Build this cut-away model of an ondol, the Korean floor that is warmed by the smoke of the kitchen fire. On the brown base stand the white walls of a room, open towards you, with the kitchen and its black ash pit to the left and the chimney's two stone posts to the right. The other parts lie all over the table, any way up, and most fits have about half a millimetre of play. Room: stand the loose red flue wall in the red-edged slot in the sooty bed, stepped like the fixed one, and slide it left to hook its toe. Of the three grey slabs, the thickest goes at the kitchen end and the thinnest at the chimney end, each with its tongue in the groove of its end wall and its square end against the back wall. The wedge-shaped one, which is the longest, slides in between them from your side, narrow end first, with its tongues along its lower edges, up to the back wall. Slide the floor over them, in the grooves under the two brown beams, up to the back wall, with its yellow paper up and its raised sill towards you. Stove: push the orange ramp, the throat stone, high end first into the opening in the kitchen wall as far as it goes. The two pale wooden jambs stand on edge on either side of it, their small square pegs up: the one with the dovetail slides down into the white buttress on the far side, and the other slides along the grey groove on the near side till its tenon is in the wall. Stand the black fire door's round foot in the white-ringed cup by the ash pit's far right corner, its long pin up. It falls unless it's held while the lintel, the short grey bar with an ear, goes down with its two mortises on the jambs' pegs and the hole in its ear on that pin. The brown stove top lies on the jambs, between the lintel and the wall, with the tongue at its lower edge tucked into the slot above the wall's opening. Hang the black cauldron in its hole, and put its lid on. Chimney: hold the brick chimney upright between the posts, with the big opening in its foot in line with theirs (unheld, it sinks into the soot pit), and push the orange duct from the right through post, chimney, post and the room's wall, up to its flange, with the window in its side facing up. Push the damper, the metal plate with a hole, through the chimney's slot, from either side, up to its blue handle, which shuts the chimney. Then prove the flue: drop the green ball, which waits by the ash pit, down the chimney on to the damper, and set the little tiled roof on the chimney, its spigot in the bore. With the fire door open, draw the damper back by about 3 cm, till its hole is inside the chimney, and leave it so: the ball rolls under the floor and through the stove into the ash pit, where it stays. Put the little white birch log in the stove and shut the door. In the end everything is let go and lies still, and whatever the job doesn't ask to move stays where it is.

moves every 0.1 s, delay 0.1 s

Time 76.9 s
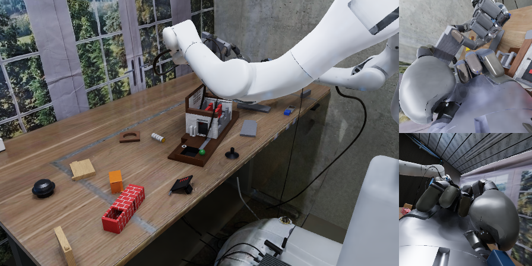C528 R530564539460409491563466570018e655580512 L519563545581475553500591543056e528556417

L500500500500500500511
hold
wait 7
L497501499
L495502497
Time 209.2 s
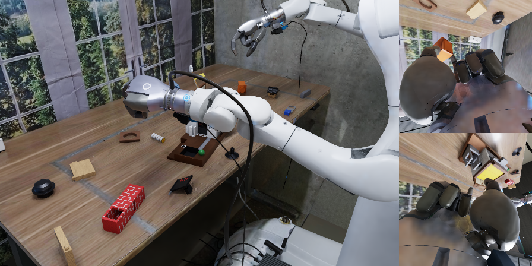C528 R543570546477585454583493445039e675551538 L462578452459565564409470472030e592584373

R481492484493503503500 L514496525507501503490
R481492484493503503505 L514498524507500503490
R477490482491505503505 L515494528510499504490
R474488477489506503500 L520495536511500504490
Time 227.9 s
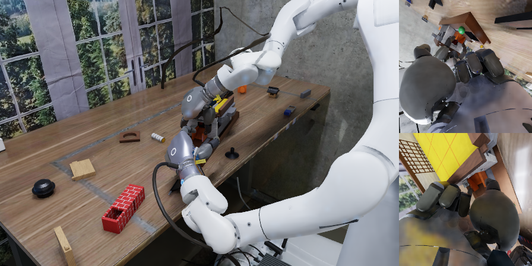C528 R503620482519587545592500461039e585534517 L507609447550535579416497555066e569577356

R500501503
R500501503
R501501503
R501501503
R500501503
R500501503
R501501503
R501501503
R500501503
R501501503
R501501503
R500500502
R499500501
R499500501500500500520
R500500501500500500520
R500500501500500500511
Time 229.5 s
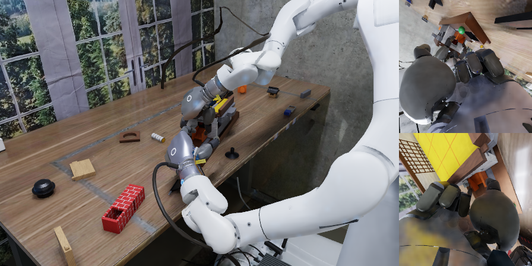C528 R503620483519587545592500461053e585534517 L507609447550535579416497555066e569577356

hold
hold
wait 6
R500498499 L490500489497496500500
R499496498 L480500477494491500500
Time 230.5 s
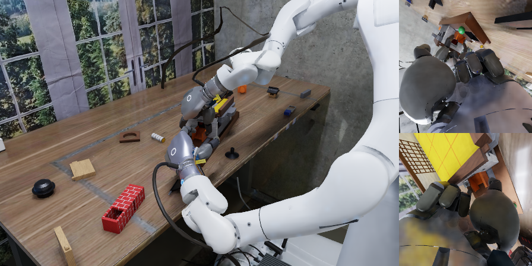C528 R503620483520587545592500461054e585534517 L505609446549536580415498553066e570576355

R498495498 L476499470493489500500
R498496497 L487500479496493500500
R499495496 L487499479496493500500
R498492494 L482499475494491500500
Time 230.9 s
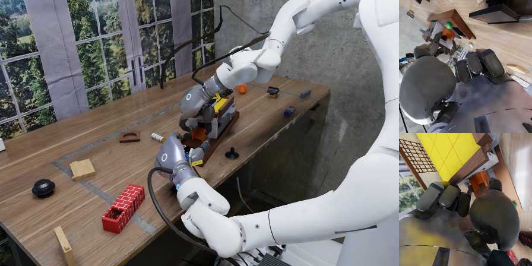C528 R503618482520587545592500461054e585533517 L497609437539541582409501542066e575573349

R497490493 L477497469493489500500
R497492495 L486498479495493500500
R498491495 L486498479495494500494
R498488493 L482498475494492500494
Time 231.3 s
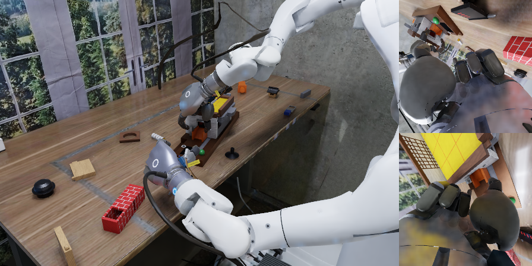C528 R502615481520587546592500461054e583531516 L490608428530548583405505531065e579570344

R496486491e492484495 L477497470494489500500
R496490493e493486496 L486498479496493500500
R495479495498499502500 L486498479496494500492
R497470493495499503500 L482497475494492500492
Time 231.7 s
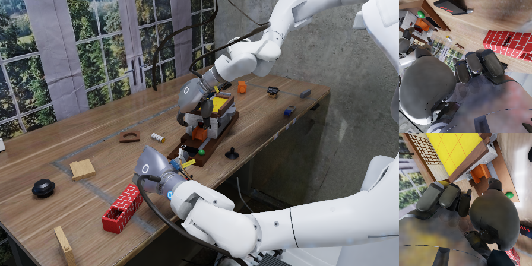C528 R501610478519588544592499461054e582527516 L482607419521553582402507520057e581567340

R495462493493499503500 L477496470493490500500
R497474495495499502500 L486496480496493500500
R499474499495499502500 L485497480496493500492
R503469501494498502500 L481498476494492500492
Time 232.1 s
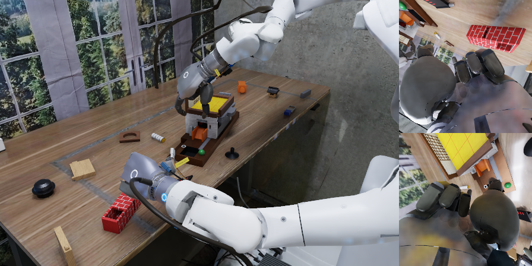C528 R501599476516591538593499463054e584521522 L474606410512559580401509508049e583565337

R502462503493498503500e510478523 L477496470493490500500
R501473501495499503500e506482514 L485496480496493501500
R502473505496499503500 L486496480496493501492
R509471509494499502500 L482498476494491500492
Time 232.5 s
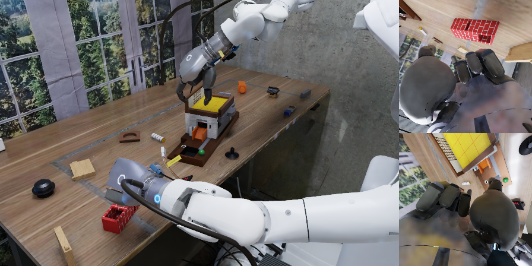C528 R502588477513594531594499465054e588516530 L467605401503564576400509496041e584563335

R509466513493499503500 L477497471494490500500
R506476508495499503500 L485497480496494500500
R509479511495499503500 L484497480495493500494
R515479516493498502500 L480497476494491500494
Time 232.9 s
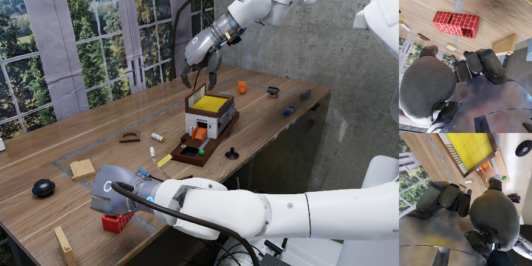C528 R506578481509597523594499466054e597514539 L459605391495570571402509483035e584562334

R516476521492499503500 L477496472493490500500
R511483513495499502500 L484497482495493500500
R513487514496499502500 L484497484496493501500
R518488520495498502500 L480499480495491501500
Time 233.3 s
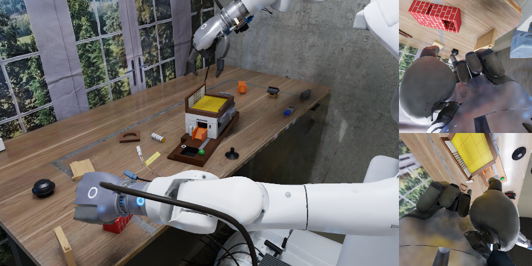C528 R512570488506599516595500468054e609513547 L452605382487575565405508471032e583562334

R521486528494499502500 L477498476493489500500
R513491517496500501500 L485496486496494500500
R513493517497500501500 L486497489496494501500
R519495520495499501500 L483503484494491501500
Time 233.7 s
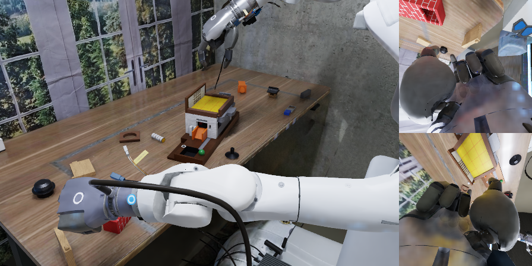C528 R518566496504599510595499470054e624514553 L445605374480580557409506459032e581562334

R522493530495500502500 L480505484493489500500
R514495520497500502500 L488502493496494500500
R514498519498500501500 L489505499497494500500
R520500522497499501500 L487513496495491500500
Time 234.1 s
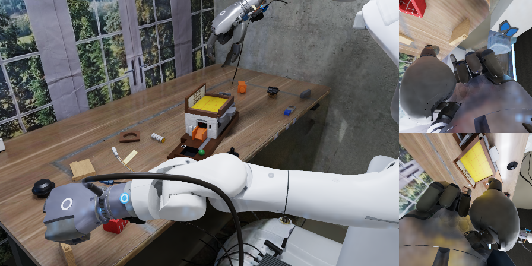C528 R525564505502600505596500471054e639513556 L439608368473584548415503447032e578564336

R523500531496500501500 L486516498494490500500
R514500520 L491510503496495500500
R513501520 L497502506
R518503523498500501500 L499499502
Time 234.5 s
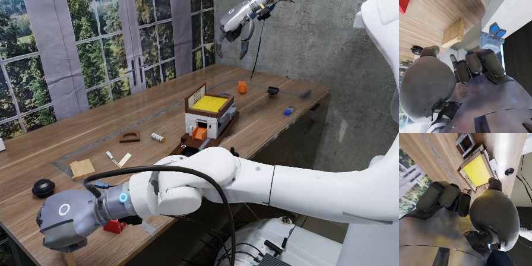C528 R532564514501600502596500472054e653511556 L435612368470586541420500440032e575566339

R523504531
R515504521
R514504520
R518506523
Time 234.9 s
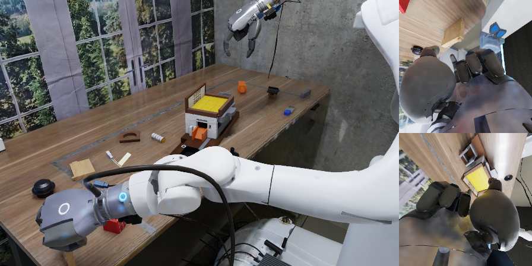C528 R540565523500600501596501472054e664509553 L435612368470586540420500440032e575566339

R522508531
R514506520
R515506519e519525490
R520509523e523529486
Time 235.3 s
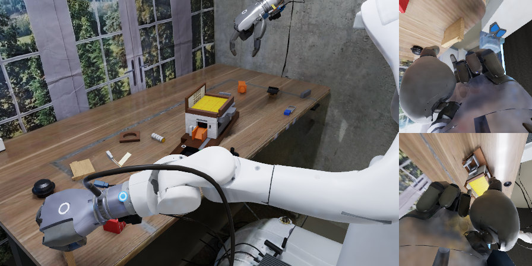C528 R545566532500600501596500472054e671511551 L435612368470586540420500440032e575566339

R528514532e528531482
R526512528e524531484
R531514534e527528483
R535516540e527535482
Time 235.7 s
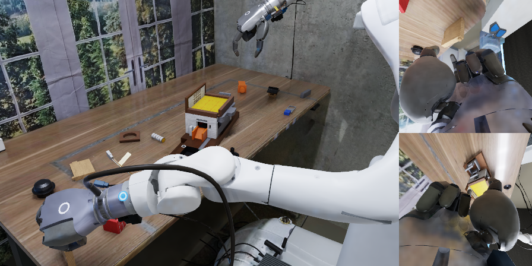C528 R549569537499600501596501473054e676519547 L435612368470586540420500440032e575566339

R538518545e525541482
R529514535498502500500e517537485
R522513527497503500500
R518510523
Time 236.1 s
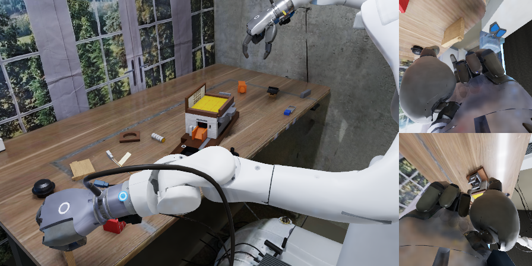C528 R560574549500600501596501473054e681530543 L435612368470586540420500440032e575566339

R522513530e504526491
R514509519e500525493
R511507518
R515507523
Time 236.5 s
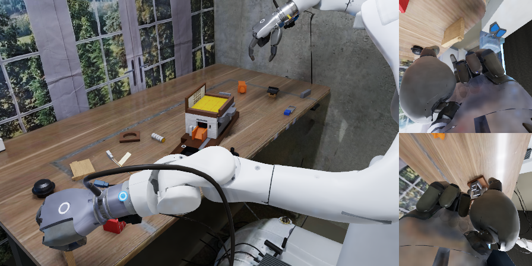C528 R567578558500600500596500472054e683537540 L435612368470586540420500440032e575566339

R519512528
R513510519
R511508515e498509497
R510507514e498509498
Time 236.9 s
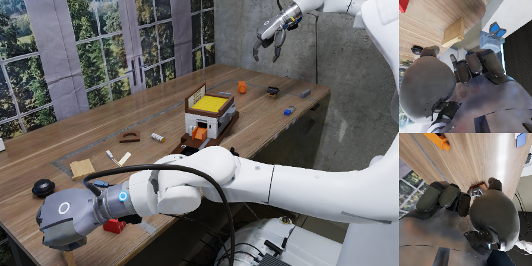C528 R573582566500600500596500472054e683538539 L435612368470586540420500440032e575566339

R509506514
R507503512
R505503509
R504503508
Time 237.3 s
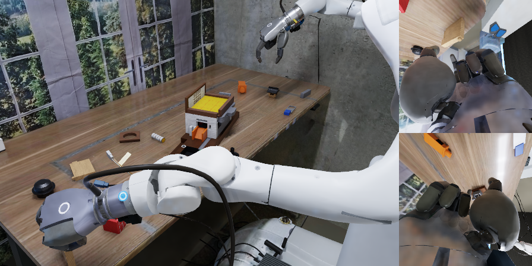C528 R577584571500600500596500472054e683540539 L435612368470586540420500440032e575566339

R503502506
R503502506
R503503506
R504503506
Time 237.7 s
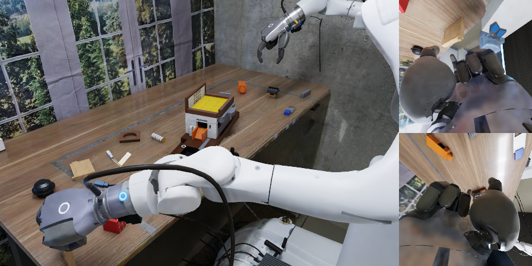C528 R578585573500600500596500472054e683540539 L435612368470586540420500440032e575566339

R502502503
hold
hold
hold
